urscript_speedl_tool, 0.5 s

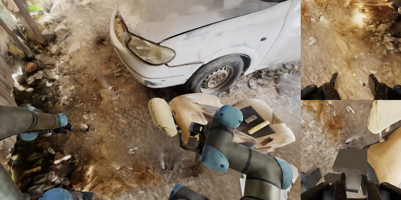R 235 726 309, -4 99 12, 37 -10 93, 29. L -566 1019 537, 40 91 8, -91 41 -8, 58. Camera 1171, 0 78 63, 100 0 0

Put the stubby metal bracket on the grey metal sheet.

speedl(in_tool([-0.145, 0.076, -0.144, 0.07, 0.23, 0.66]), a=5) # right
rq_move(254) # right
speedl(in_tool([0.000, 0.000, 0.000, 0.00, 0.00, 0.00]), a=5) # left
rq_move(87) # left
